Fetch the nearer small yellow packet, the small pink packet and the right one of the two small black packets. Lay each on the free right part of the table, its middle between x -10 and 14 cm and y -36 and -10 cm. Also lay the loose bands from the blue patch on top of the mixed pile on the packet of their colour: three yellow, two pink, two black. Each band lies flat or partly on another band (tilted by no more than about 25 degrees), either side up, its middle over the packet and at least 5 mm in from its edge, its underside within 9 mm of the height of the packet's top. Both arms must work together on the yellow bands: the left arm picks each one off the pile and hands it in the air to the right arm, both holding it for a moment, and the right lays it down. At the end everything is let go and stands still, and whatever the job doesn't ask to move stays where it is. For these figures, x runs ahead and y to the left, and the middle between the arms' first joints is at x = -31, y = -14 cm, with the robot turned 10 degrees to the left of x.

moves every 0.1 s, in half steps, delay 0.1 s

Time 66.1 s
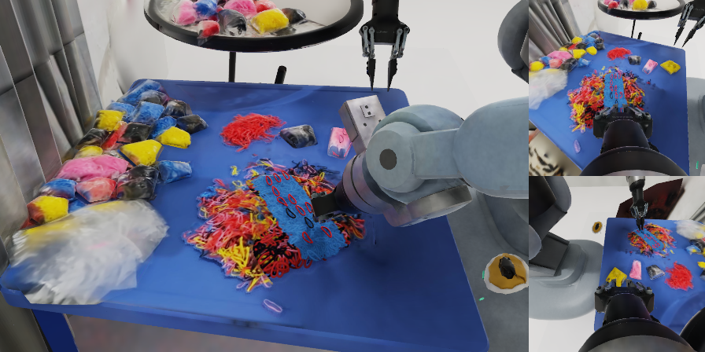C540 R551620463497582443400501507029e607507561 L517633385478582553593500538014e586521292

L497502484
L499500490
hold
hold
hold
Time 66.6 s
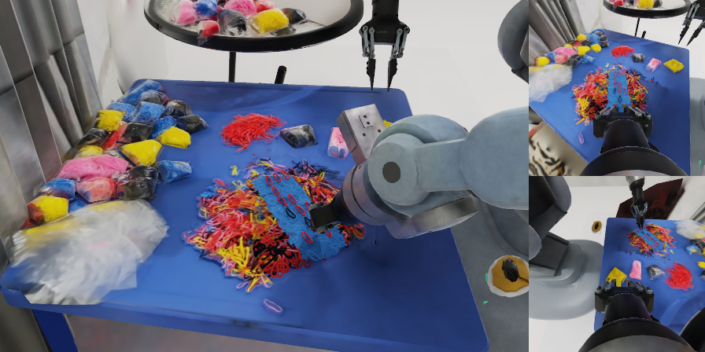C540 R551620463497582443400501507029e607507561 L517633383477582553592500539014e586520292

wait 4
L493504515
L486508527
L484508531
L487510521
L491512511
L494512506
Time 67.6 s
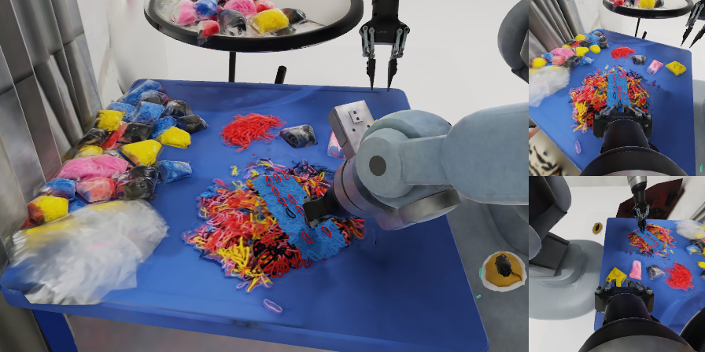C540 R551620463497582443400501507029e607507561 L515635388478582553592500539014e584524294

L496510502
L498506502
L500504502
hold
L500502502500500502490
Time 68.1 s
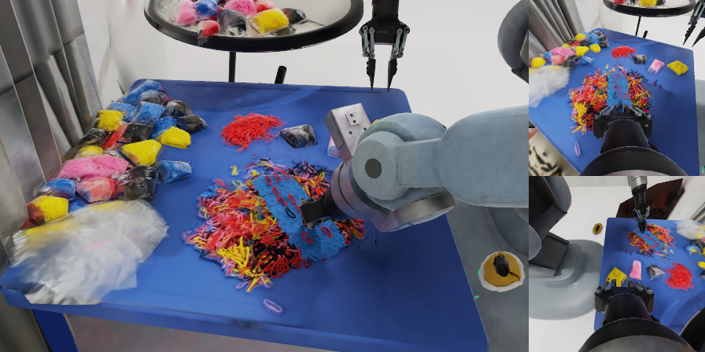C540 R551620463497582443400501507029e607507561 L514636388477582553592500540013e584525295

L500502502500500502490
L502502502500502500494
hold
hold
hold
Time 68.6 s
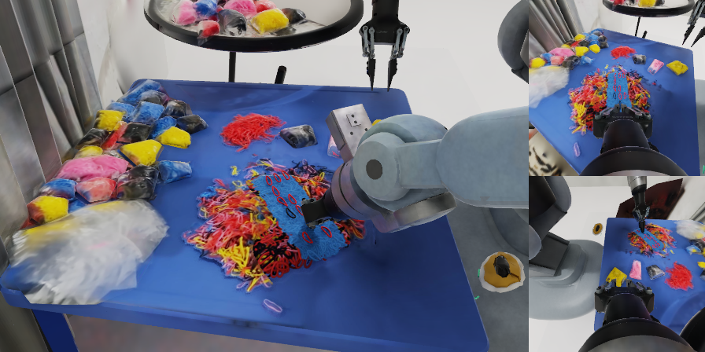C540 R551620463497582443400501507029e607507561 L514636389477581553592500539007e584524295

hold
L498482504
L498462506
L497464550500510500500
L496480590500520500500
L499488628502524502500
